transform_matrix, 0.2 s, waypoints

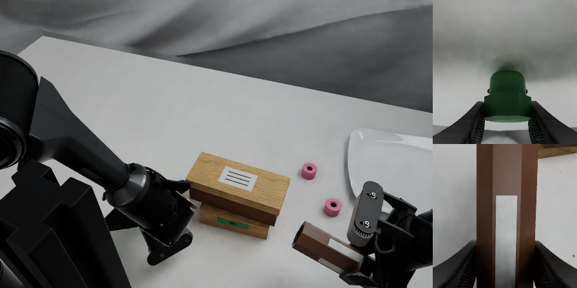R 200 -194 116, 6 45 -89, 99 -14 0, 42. L 234 190 42, 44 57 -70, -79 61 0, 35. Camera -100 -86 616, 66 23 -72, 32 -95 0
right matrix: 0.122 0.991 0.059 0.200 0.883 -0.136 0.450 -0.194 0.454 -0.003 -0.891 0.116; gripper: 0.042
left matrix: -0.426 -0.792 0.437 0.234 -0.550 0.610 0.570 0.190 -0.718 0.002 -0.696 0.042; gripper: 0.035

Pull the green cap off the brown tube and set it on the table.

right matrix: 0.122 0.991 0.060 0.200 0.883 -0.136 0.450 -0.194 0.454 -0.002 -0.891 0.116; gripper: 0.031
left matrix: -0.439 -0.787 0.433 0.232 -0.554 0.617 0.560 0.190 -0.708 0.006 -0.706 0.038; gripper: 0.025
